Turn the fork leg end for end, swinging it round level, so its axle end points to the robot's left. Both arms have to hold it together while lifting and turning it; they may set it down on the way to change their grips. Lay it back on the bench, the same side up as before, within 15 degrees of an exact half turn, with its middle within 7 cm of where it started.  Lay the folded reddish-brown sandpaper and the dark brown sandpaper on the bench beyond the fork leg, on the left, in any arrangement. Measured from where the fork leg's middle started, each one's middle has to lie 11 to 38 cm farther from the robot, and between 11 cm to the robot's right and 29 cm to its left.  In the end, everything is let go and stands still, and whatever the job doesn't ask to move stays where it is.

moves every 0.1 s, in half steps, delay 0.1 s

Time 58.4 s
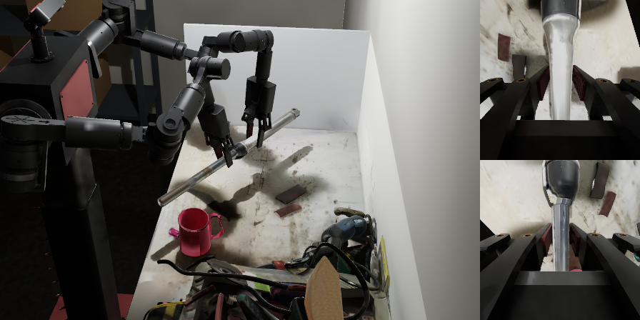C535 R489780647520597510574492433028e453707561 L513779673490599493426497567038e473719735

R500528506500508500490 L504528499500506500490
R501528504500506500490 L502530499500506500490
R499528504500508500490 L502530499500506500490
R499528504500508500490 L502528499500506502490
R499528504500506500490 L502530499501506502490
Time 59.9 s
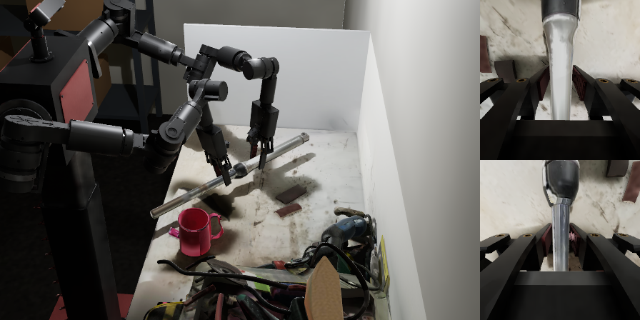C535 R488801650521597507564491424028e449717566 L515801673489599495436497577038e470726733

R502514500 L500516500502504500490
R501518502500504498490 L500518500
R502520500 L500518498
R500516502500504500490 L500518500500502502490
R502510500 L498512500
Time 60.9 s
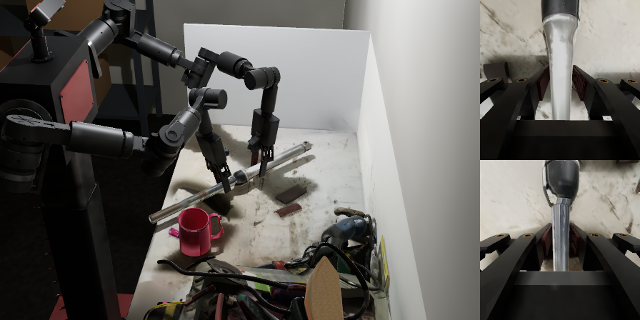C535 R488808650521597506561492421028e448721567 L516808672489599495439497579038e469728731

R502508500 L498508500
R502508500 L498508500
R502506500 L498510500
R502506500 L498508500
R502506500 L498508501
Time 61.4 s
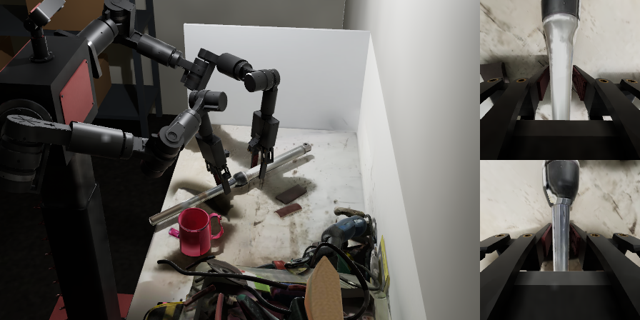C535 R488810650521597506561492421028e447721567 L516809672489599495439497579038e469729731

R502506500 L498506500
R502506499 L498506500
R502504499 L500506500
R502504500 L500506500
R502504500 L498504500
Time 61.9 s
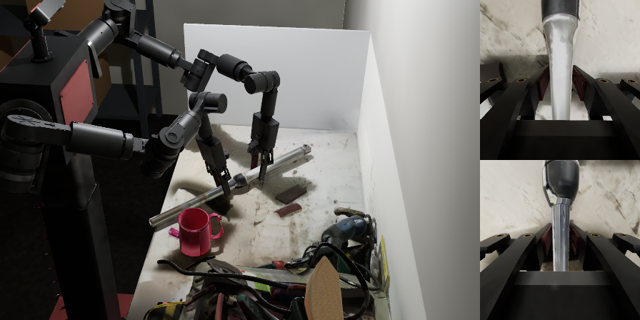C535 R488812650521597506561492421028e447722567 L516811672489599495439497579038e469729731

R502504500 L498504501
R502504500 L498506501
R502504500 L498506500
R502506500 L498506500
R504506501 L500506500
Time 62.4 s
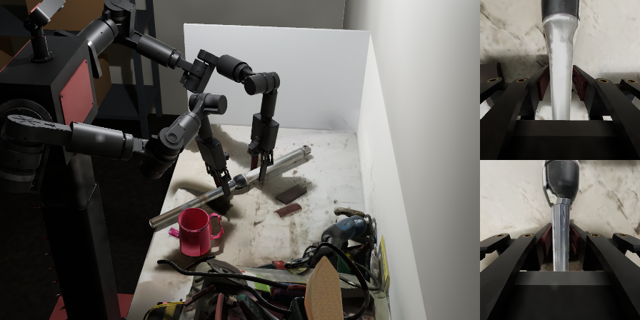C535 R488813651522597506561492421028e447722568 L516812673489599495439497579038e468730731

R502504500 L500504500
L498504500
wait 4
R502500500500502500540 L500500500500500500534
R502500500500502500540 L500500500500500500534
R502500500500500500540 L500502500500500500532
R500500498500500500522 L498502500500500500513
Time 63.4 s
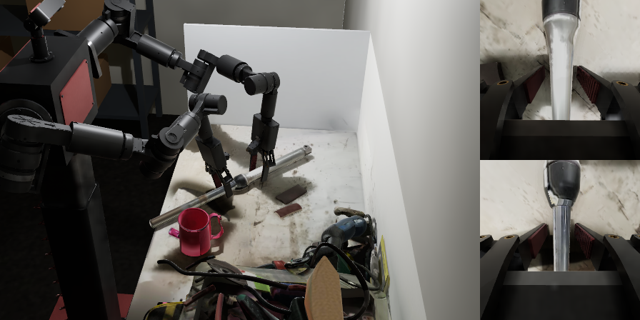C535 R488813651522597507561492421066e447722568 L516812672489599495440497580070e468730731

R500502498500502500506
hold
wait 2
R500488498 L500488502
R500476498 L500476502
R500470498 L500470500
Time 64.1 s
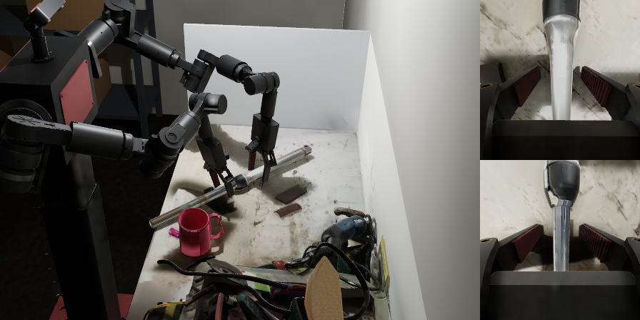C535 R487811652522597507561492422071e447722568 L516810672489599495440497580071e469729731

R500470500 L500470500
R500472500 L500470500
R500472500 L502470500
R500470500 L502470499
R500470500 L500470498
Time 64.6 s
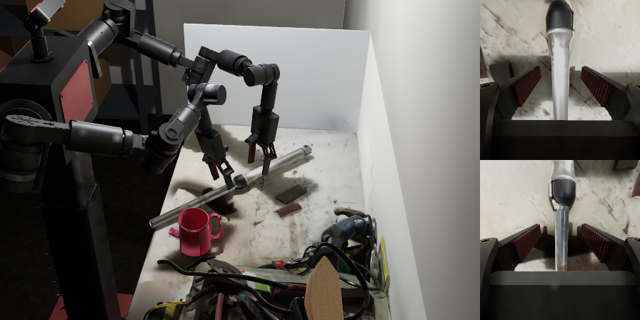C535 R487803652522597507561492422071e448718568 L516803672489599495440497580071e470726731

R500470500 L500472500
R500472498 L500472500
R502472500 L500470500
R502470500 L500470498
R500470500 L500470498
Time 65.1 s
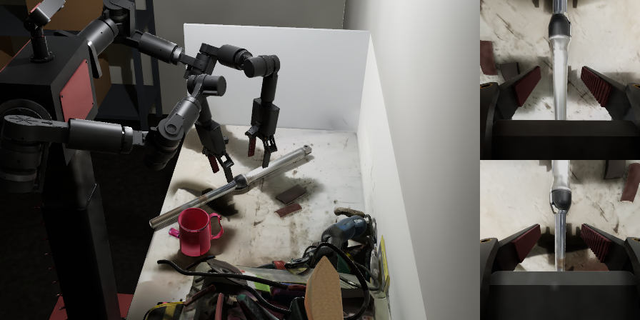C535 R487796652522597507561492421071e449715568 L516795672489599495440497580071e471723731

R500470500 L500470500
R500482500 L500482500
R500496500 L502496500
hold
hold
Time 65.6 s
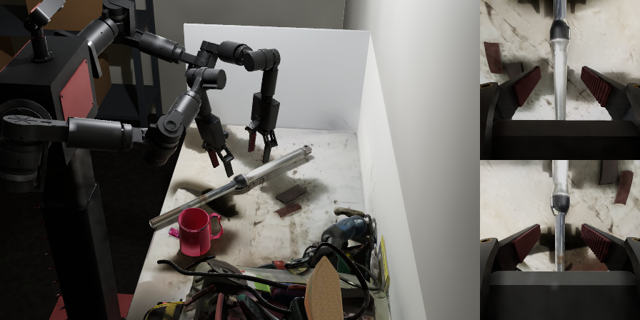C535 R487792652522597507561492422071e449713568 L516792672489599495440497580071e472721731

hold
hold
hold
hold
hold
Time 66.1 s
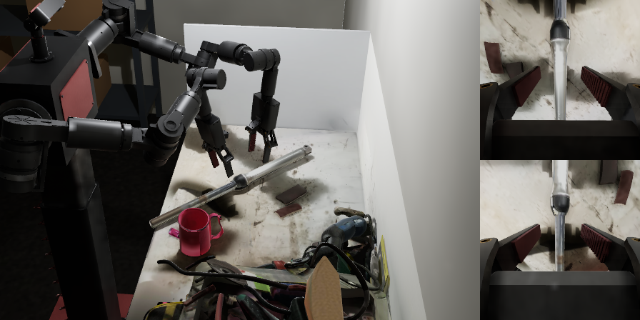C535 R487792652522597507561492421071e449713568 L516792672489599495440497580071e472721731

hold
hold
hold
hold
hold
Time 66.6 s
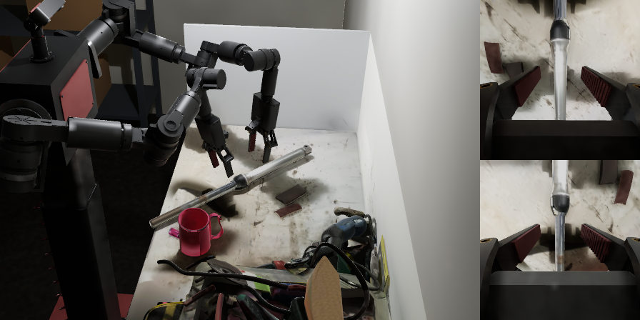C535 R487792652522597507561492421071e449713568 L516791672489599495440497580071e472721731

done
